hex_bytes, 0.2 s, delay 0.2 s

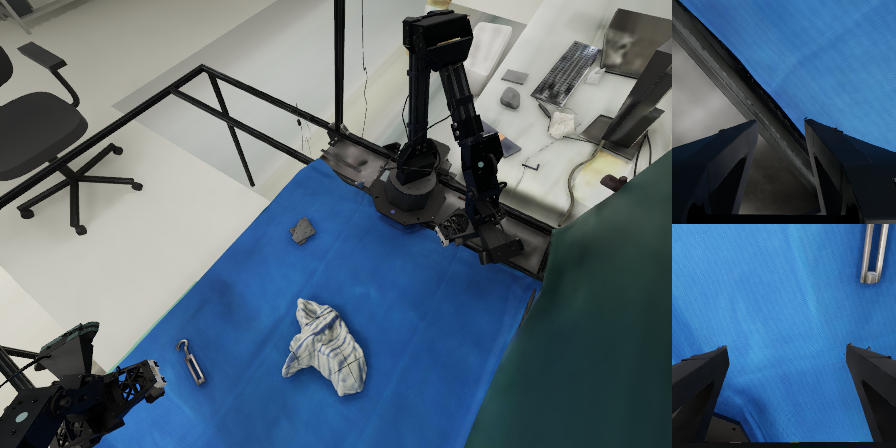R -348 629 5, -1 100 0, 78 1 63, 65. L 316 686 367, 15 99 2, -94 15 -31, 25. Camera 761, 0 86 51, 100 0 0

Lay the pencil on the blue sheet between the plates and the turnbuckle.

8008008008008008000066B65C688383375A571D02
